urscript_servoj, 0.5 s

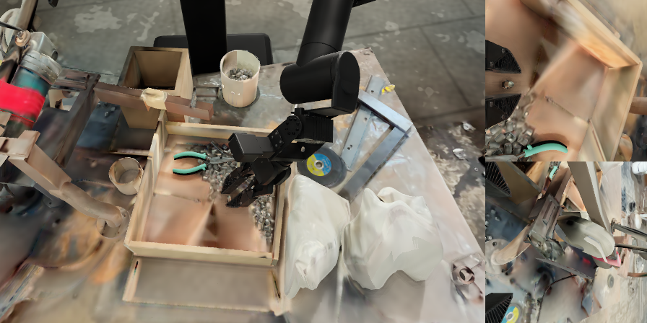R joints 62 -9 -46 -160 -29 41 29, 274 -329 243, 79 23 -56, 28 -96 2, 108. L joints -46 18 -42 -51 -3 20 -57, 590 97 40, 22 -60 -77, -94 -34 0, 28. Camera 861 120 747, -45 1 -89, 1 100 0
servoj([1.0764, -0.1502, -0.8033, -2.7958, -0.5086, 0.7166, 0.5042]) # right
rq_move(0) # right
servoj([-0.8029, 0.3174, -0.7356, -0.8915, -0.0580, 0.3472, -0.9864]) # left
rq_move(189) # left

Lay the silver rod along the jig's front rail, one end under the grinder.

servoj([-0.4982, 0.5724, -0.5440, -1.6629, 0.0359, 0.8383, -0.8896]) # left
rq_move(161) # left
